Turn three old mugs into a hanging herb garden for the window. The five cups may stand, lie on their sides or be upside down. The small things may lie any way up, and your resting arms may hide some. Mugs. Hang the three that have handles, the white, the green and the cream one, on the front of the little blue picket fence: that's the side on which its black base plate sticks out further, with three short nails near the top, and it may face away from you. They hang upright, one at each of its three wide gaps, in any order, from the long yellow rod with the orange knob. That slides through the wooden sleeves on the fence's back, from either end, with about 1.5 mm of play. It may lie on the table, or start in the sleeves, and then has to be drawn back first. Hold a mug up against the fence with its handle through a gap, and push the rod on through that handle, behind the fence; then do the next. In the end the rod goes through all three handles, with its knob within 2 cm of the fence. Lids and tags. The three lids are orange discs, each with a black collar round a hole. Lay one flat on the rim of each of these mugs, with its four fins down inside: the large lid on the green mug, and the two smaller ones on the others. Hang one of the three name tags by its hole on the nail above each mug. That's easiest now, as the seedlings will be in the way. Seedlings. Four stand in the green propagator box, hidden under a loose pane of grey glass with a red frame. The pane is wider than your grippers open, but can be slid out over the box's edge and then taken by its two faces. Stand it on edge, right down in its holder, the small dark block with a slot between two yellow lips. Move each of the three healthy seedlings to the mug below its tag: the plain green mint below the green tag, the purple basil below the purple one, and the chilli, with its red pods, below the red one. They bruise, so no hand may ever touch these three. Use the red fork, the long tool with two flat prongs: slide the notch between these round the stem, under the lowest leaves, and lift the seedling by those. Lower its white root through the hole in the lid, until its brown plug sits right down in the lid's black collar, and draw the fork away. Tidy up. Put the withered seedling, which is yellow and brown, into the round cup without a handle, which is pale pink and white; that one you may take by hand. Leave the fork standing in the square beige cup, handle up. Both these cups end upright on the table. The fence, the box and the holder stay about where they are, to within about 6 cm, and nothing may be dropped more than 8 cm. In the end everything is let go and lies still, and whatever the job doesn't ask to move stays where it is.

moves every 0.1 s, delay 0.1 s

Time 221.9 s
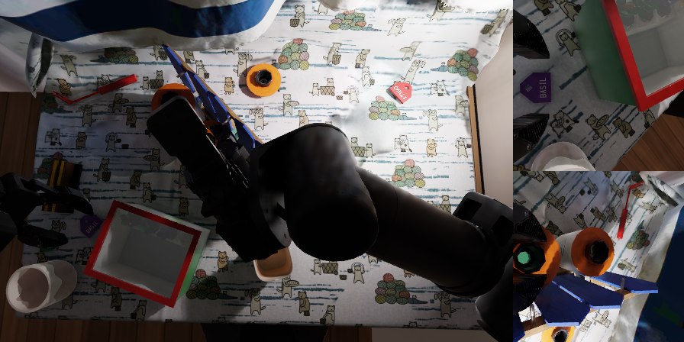C582 R477636283469579553581493558038e573589229 L408663244534589471435500424065e382552206

R500505501
R501505502
R500506499e504498506
R501508499e505497507
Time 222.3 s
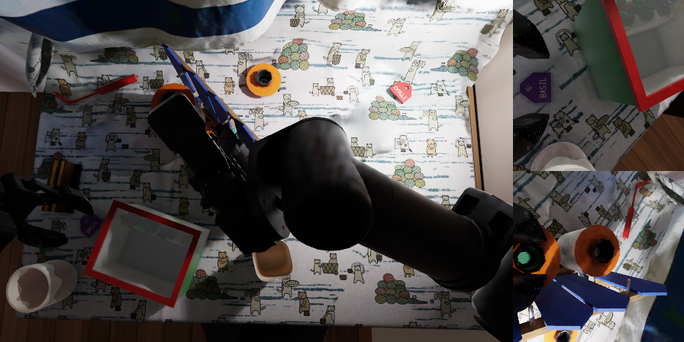C582 R477637283469580552581493558038e573589230 L408663244534589471435500424065e382552206

R502509499
R501506499
R500503498
R499501499500500500514
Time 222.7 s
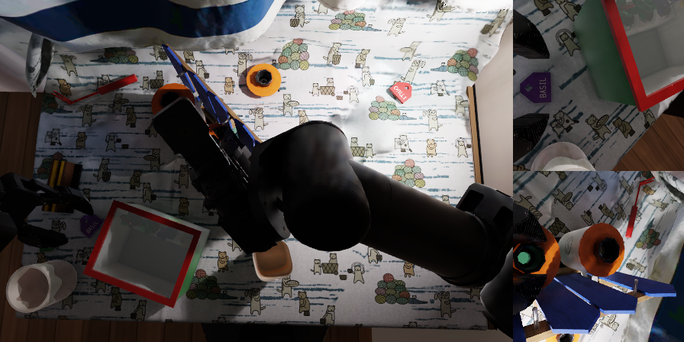C582 R478640283469580552581493558038e574589231 L408663244534589471435500424065e382552206

R499501499500500500509
R499501499500500500507
R499502499
R500502499
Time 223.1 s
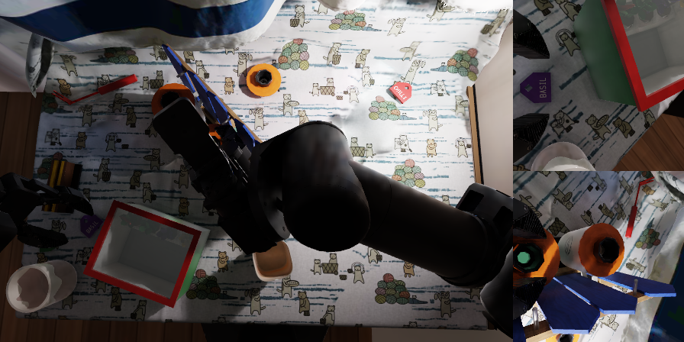C582 R478640283470580552581493558045e574589231 L408663244534589471435500424065e382552206

R500501499
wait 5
L501506499
L502512498
L504515496499498499500
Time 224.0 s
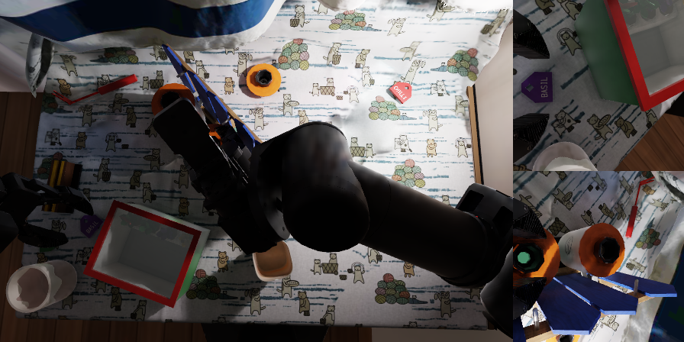C582 R478640283470580552581493558045e574589231 L408665243534590471435500424065e383554206

L504515496
L504514497
L504511498
L503509498
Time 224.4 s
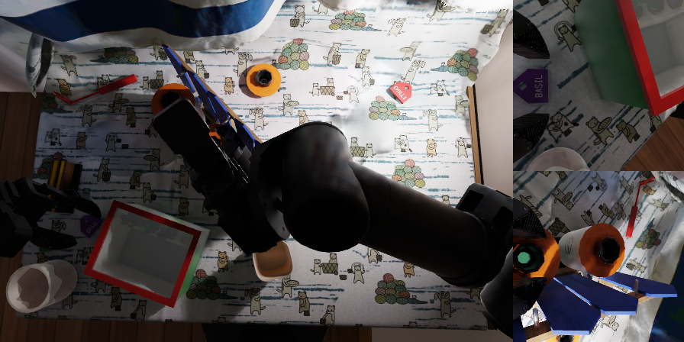C582 R478640283469580552581493558045e574589231 L409670242534589471436500423065e385558206

L502505499
L503505498
L503507498
L503508497500499500500
